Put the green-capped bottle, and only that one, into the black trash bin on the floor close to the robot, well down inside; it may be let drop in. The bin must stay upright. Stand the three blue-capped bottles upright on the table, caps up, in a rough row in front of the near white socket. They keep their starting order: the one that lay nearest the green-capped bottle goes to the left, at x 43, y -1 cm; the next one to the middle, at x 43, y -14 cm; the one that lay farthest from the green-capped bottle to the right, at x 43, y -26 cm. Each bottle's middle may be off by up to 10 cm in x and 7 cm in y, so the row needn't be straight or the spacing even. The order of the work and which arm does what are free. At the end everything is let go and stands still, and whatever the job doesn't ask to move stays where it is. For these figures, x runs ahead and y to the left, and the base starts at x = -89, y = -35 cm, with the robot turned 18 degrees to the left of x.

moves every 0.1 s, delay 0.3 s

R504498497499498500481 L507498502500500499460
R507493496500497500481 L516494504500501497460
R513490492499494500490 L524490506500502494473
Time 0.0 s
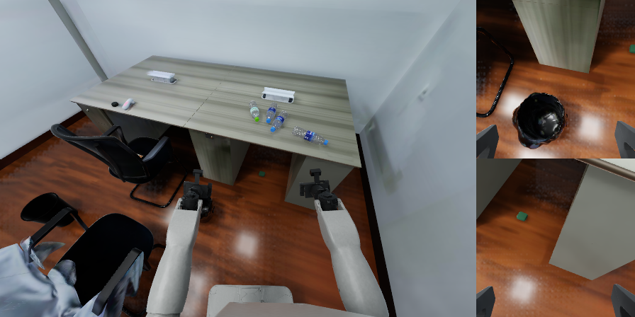C550 R591682361510562578599484500089e578651210 L447684363495564577599513495089e449651212 E500551

R518487491499493501500 L532487508501503492493
R522486489498491500500 L536484511501503491500
R523485488498490500500 L537484511500503492500
R522485487498489501500 L538483511500503492500
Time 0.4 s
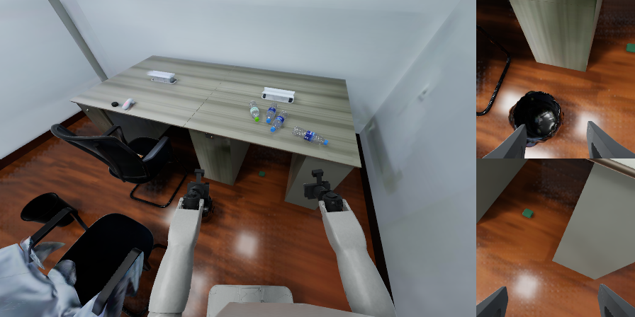C550 R592681358504564577599486506069e584650208 L450684363498565576599510495046e451651213 E500551

R524485487499490500500 L539482512501503491500
R522485487499490500500 L539482511501503491500
R520485487499489501500 L539483511500503491500
R521485487499489501500 L539483511500503491500e509499514
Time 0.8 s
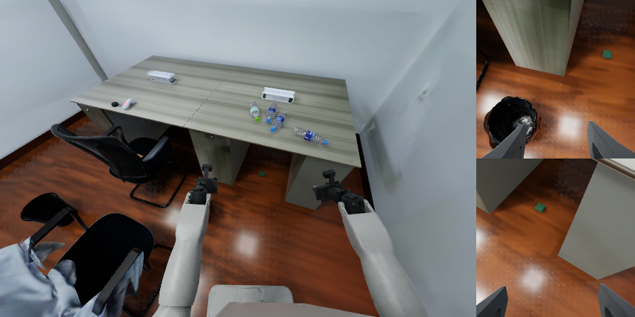C550 R600676353492566574597489521069e600646204 L463679367507565576600500491047e456651217 E500551

R523485487500489500500 L539483511500503491500e507499515
R522486487500489500500 L537483511500504492500
R520487486499489501500 L534485511499503493500
R520487486499489501500 L536485511499502492500
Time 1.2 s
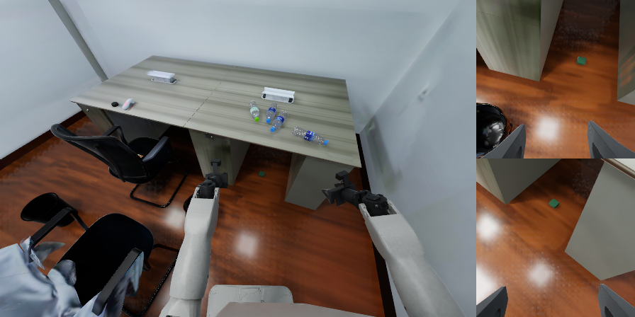C550 R608671347479568570593493535069e614639200 L479673370518563575598487487047e462651221 E500551

R522487487500490501500 L540483511500503491500e509497516
R521489487500490501500 L540484511500503491500e504497516
R518491488500490501500e527478496 L535486511500504493500
R511494493500493501500 L517491509500501497500
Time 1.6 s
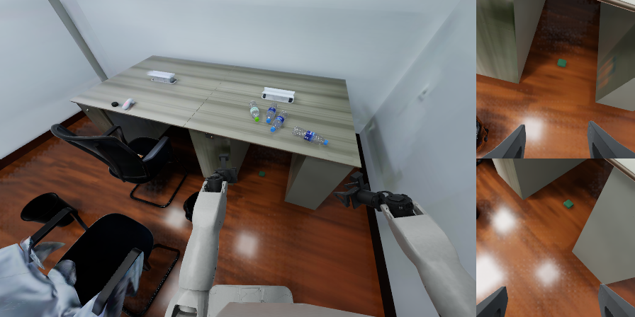C550 R615665341466567565587496550069e627631197 L491669373526563574596478485047e467650226 E500551

R510495495501494501500 L517491508500501496500
R508494495501493502500 L522492506499502494500e494498512
R508496495500494501500 L522493506499502494500e489499513
R507497498500497500500 L511493506501502498500
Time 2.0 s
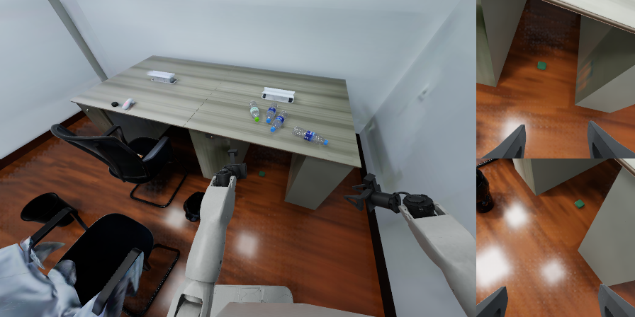C550 R621663336458568561581497559069e636624195 L502666376533561572594472481047e468650231 E500551

R504496500502496501500 L505495506501501498500
R501498499501495501500 L509496504500501497500
R503499499501496501500 L511496504500501496500e487499509
R502497500501496501500 L512495504500502496500e482499510
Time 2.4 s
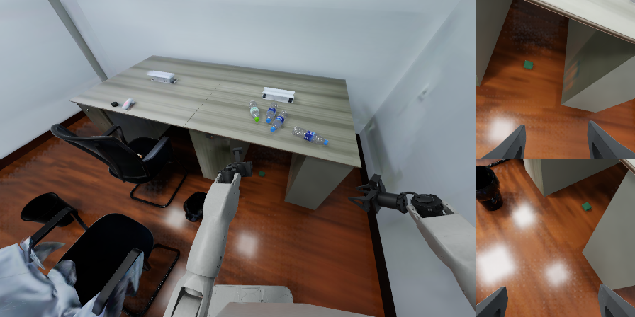C550 R624661335452566557576499565069e639621195 L509664377538560570592465479047e466649234 E500551

R501497501501497501500 L506495504
R499500503501497501500 L500499506500501498500
R496503504501495501500 L504501504499501496500
R496502505501496501500 L506500503500501496500e484498508
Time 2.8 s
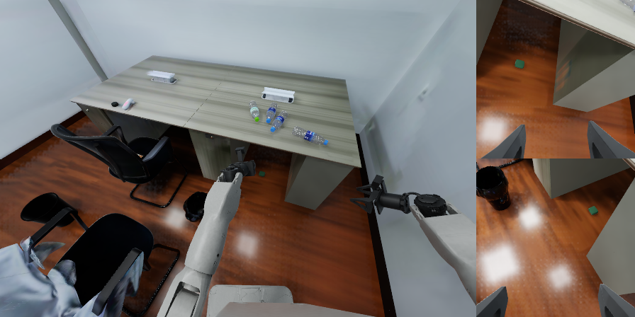C550 R625662333447565555572500569069e641620196 L513664378542559569590461478047e463649237 E500551

R499498505 L506497502e484499506
R500496504 L499497502
R499497502 L494497504
R499497502 L502496501
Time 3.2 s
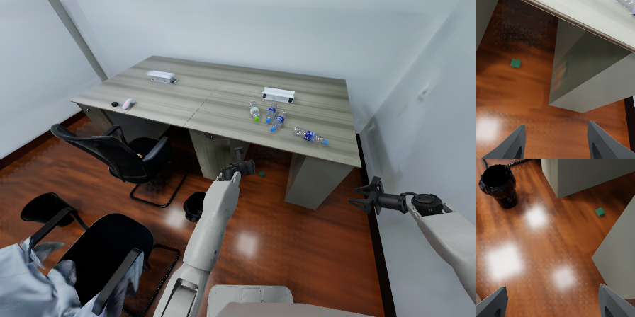C550 R624664333444565552569501573069e641619197 L514665379545558568588457478047e461648238 E500551

R499497502 L505497500
R499498501 L504498499
L502499500
hold
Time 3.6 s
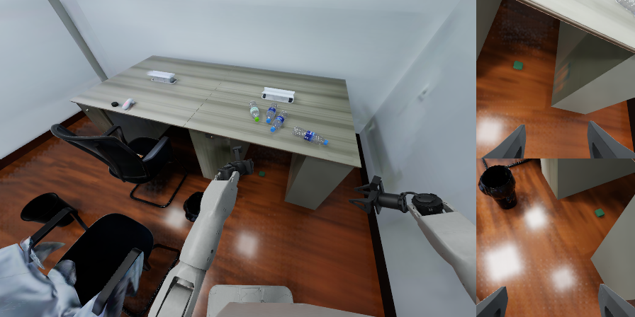C550 R624663334444564552569501573069e641619198 L512665380544558569588459479047e458648239 E500551

B505500499
B510500498
B515501498
B518501497
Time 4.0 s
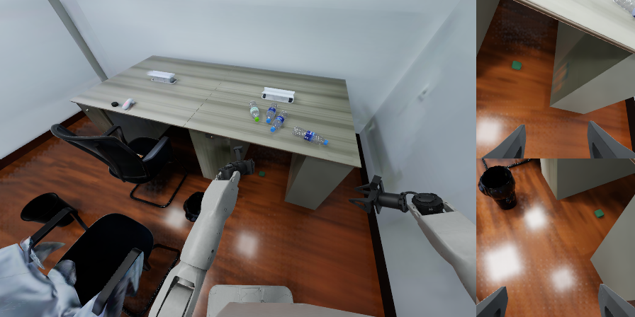C550 R624663334444564552569501573069e641619198 L513665380544557569588458478047e458648239 E500551

B519501497
B520501497
B520501496
B520501496
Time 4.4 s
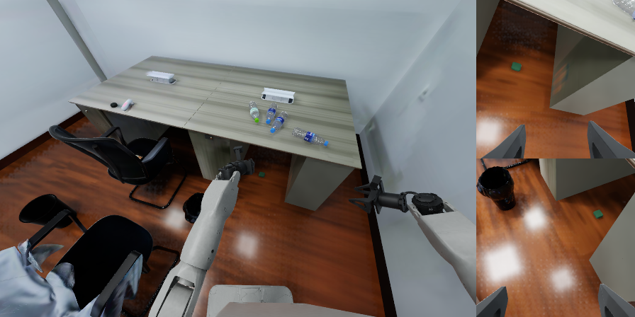C550 R626667338443564551568501574069e646623202 L515668382543557569588458479047e462652241 E500551

B520501497
B519502497
B519502497
B519502496
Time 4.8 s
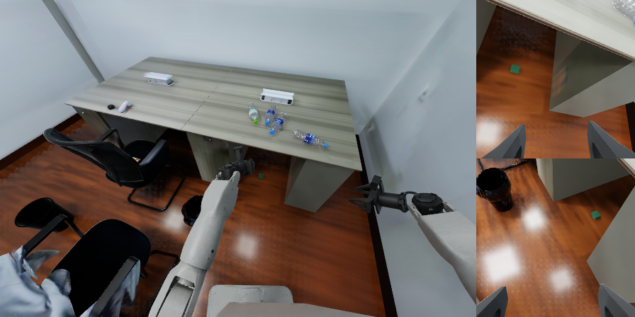C550 R626663335443564552568501573069e644619199 L515665381544557569588458479047e461648239 E500551

B520502496
B520501496
B520501497
B520501497
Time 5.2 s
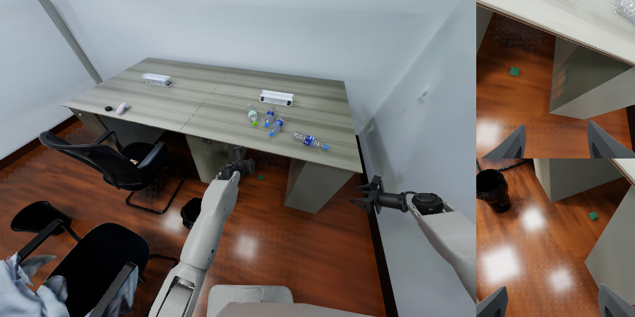C550 R629663337443564552568501573069e648619201 L517665383544557569588458479047e464648241 E500551

B520501497
B520501496
B520502496
B519502497
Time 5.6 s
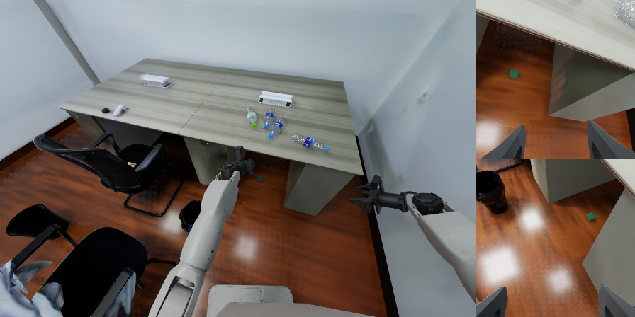C550 R626665335444564552568501573069e645621199 L515666381544557569588458479047e461650240 E500551

B519502497
B519501497
B520501496
B520501496
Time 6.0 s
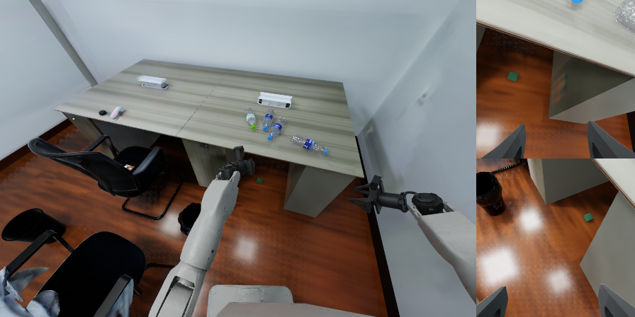C550 R626663333444564552569501573069e644619197 L515664380544557569588458478047e460648239 E500551

B520501497
B520501497
B520501497
B519501496
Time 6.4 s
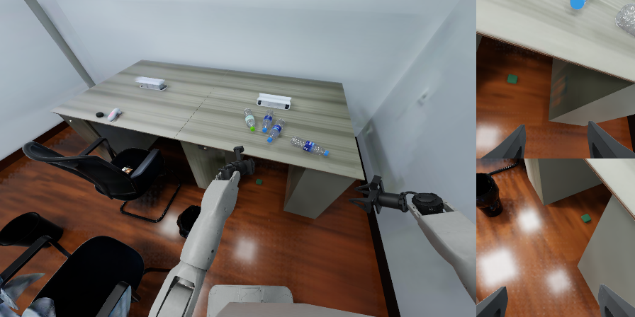C551 R628665334443564551567501574069e648621198 L516667378543557570589458480047e464650236 E500551

B519501496
B519501496
B520501497
B520501497
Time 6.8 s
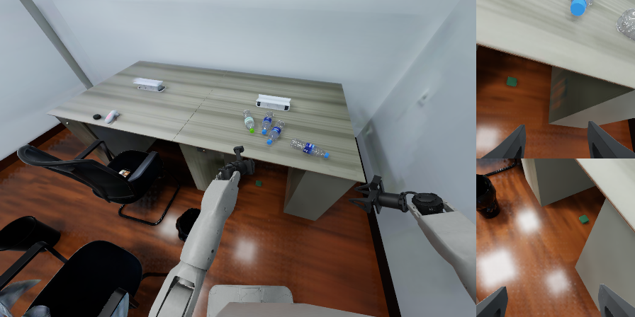C550 R625666334444564552568501573069e643622198 L513667380544557569588458478047e459651239 E500551

B520501497
B520501497
B520501496
B520501496
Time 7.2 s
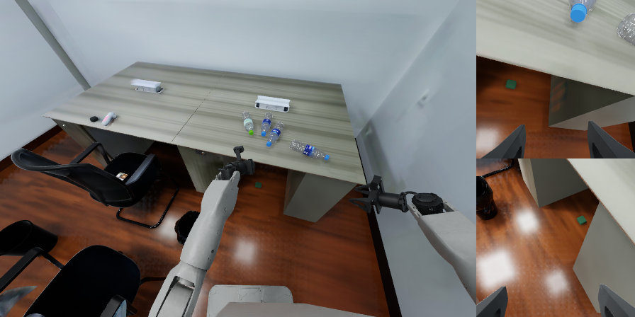C550 R625665331443564552568501573069e644622195 L514667376544557569588458479047e461651235 E500551

B519501496
B519501497
B519501497
B520501497
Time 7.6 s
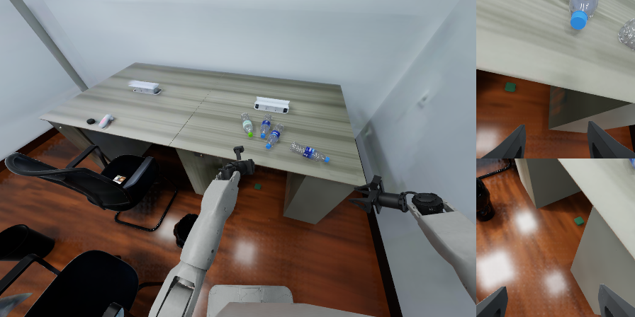C550 R625666333443564552568501573069e644623197 L514668379544557569588458479047e460652237 E500551

B520500496
B520500496
B520500497
B520500497
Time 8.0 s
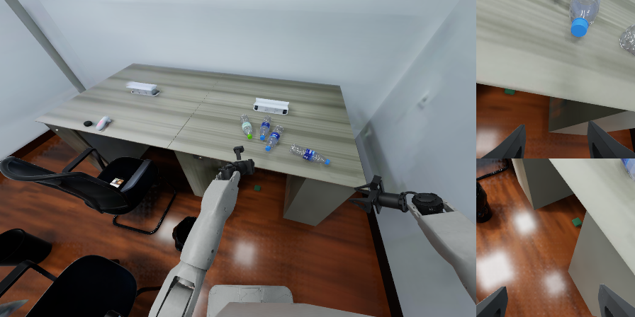C551 R621669333444564552568501573069e639625197 L510670379544557569588458478047e456654238 E500551

B520500497
B520500496
B519500496
B519500496
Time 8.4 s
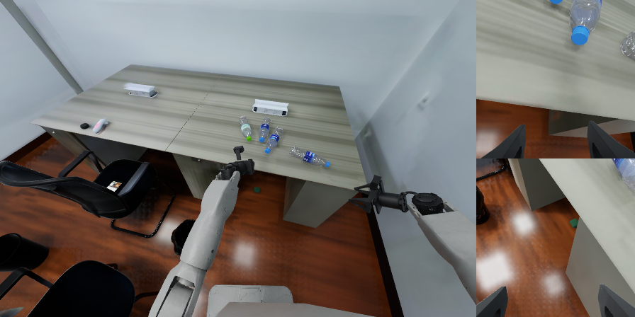C550 R626664332444564552568501573069e643620196 L514665378544557569588458478047e460649237 E500551

B519500497
B520500497
B520500497
B520500496
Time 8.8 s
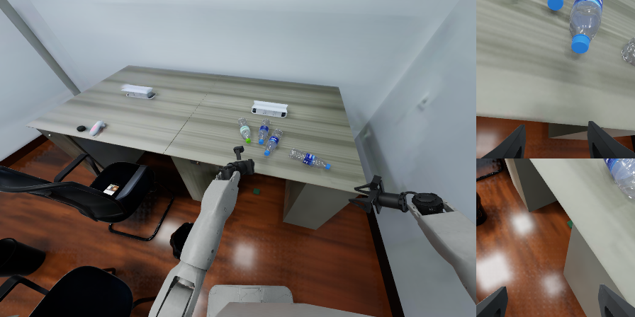C550 R627667333443564552568501574069e646623197 L516669378544557569588458479047e463652237 E500551

B520499496
B520499496
B520499496
B520500497
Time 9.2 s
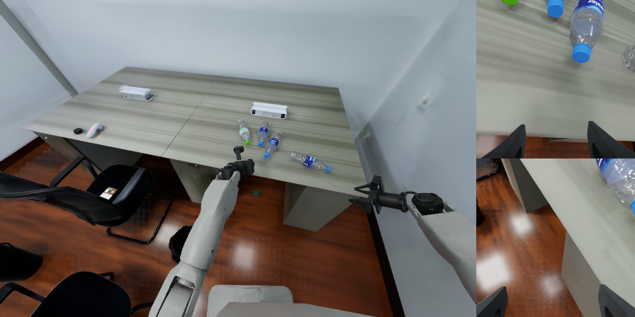C550 R625665336443564552568501574069e644621200 L513667381543557569588458479047e461650239 E500551

B520500497
B520500497
B520500497
B520500497
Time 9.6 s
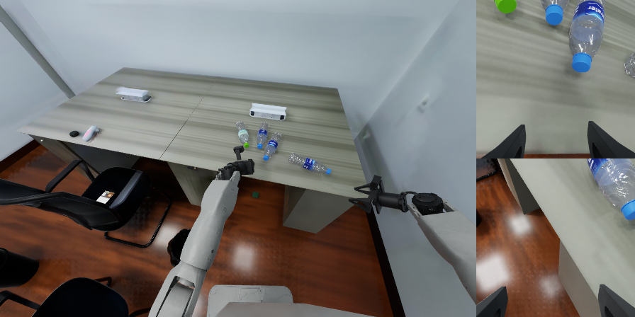C551 R624666333443564552568501574069e643622198 L513667378544557569588458479047e460651237 E500551

B519500496
B519500496
B519500496
B520500497
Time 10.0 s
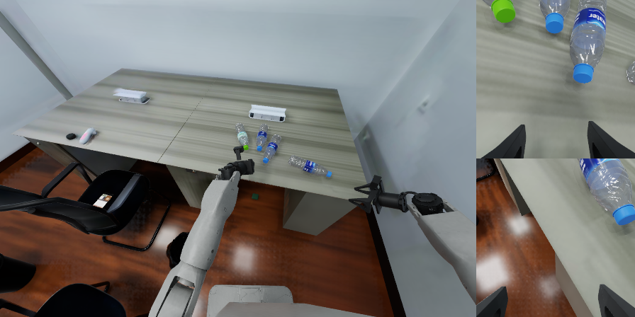C551 R625667337443564552568501573069e643623201 L513669382544557569588458479047e460652241 E500551

B520500497
B520499497
B520499496
B520499496
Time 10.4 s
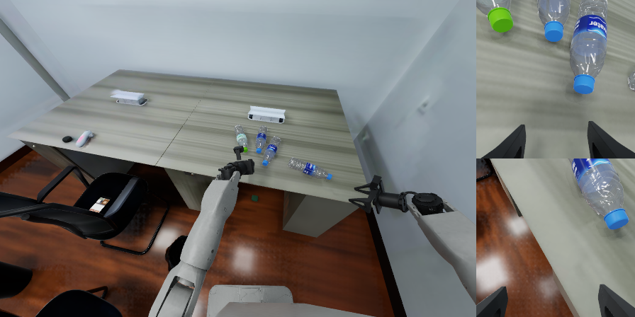C550 R625666332444564552568501573069e643622196 L513668378544557569588458479047e460651237 E500551

B520500496
B520500497
B520500497
B520500497
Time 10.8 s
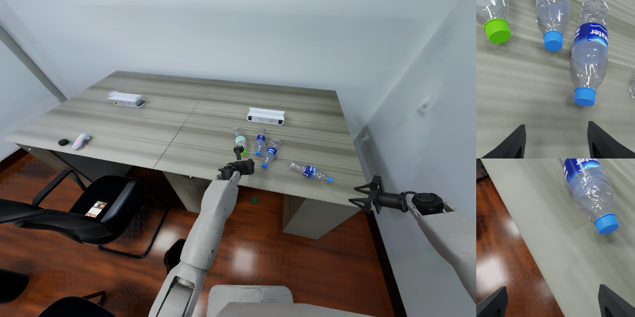C551 R621666334443564551567501574069e641622198 L509668378543557570589458480047e457651236 E500551

B520500497
B520500496
B519500496
B519500496
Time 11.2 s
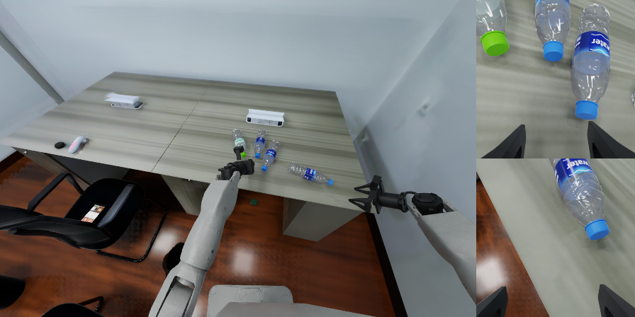C550 R624665334443564552568501573069e642621198 L512666380544557569588458479047e458650239 E500551

B519500497
B520500497
B520500497
B520499496
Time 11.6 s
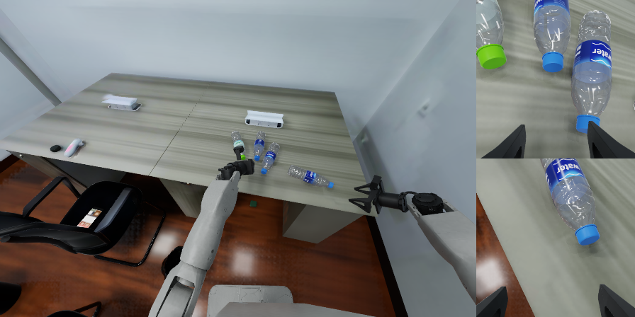C550 R626661333442564551567501574069e647618197 L513663376543557570589458480047e463647234 E500551

B520499496
B520499497
B520500497
B520500497
